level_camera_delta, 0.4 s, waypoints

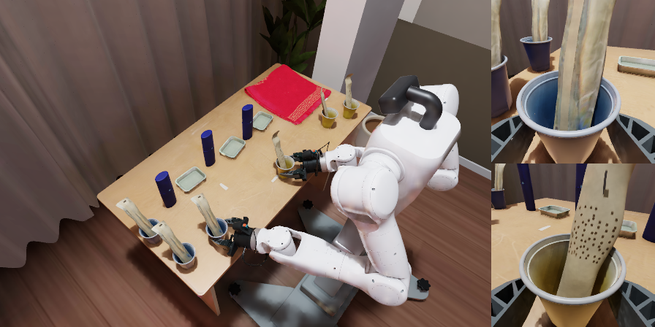R 149 1033 802, -93 35 11, 12 0 99, 58. L -105 1038 517, -87 35 35, 37 0 93, 62. Camera 1082, 0 78 62, 100 0 0

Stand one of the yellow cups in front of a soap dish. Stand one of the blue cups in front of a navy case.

R417402489500478502489 L498403502500505500487
